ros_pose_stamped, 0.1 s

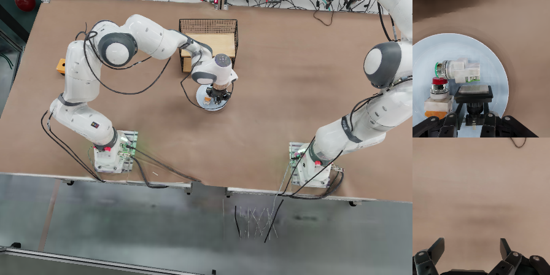R 574 -510 410, -5 -4 -100, 6 -100 4, 83. L 283 -17 36, -1 1 -100, -17 -99 -1, 28. Camera -315 13 1209, 30 2 -95, 6 -100 0
right_pose: {position: {x: 0.5738, y: -0.5102, z: 0.4101}, orientation: {x: 0.999, y: 0.029, z: -0.028, w: 0.021}}
right_gripper: {position: 0.0834}
left_pose: {position: {x: 0.2834, y: -0.0173, z: 0.0363}, orientation: {x: -0.996, y: 0.084, z: 0.004, w: 0.005}}
left_gripper: {position: 0.0280}

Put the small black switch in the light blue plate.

left_pose: {position: {x: 0.2853, y: -0.0201, z: 0.0243}, orientation: {x: -0.997, y: 0.080, z: 0.000, w: 0.000}}
left_gripper: {position: 0.0004}
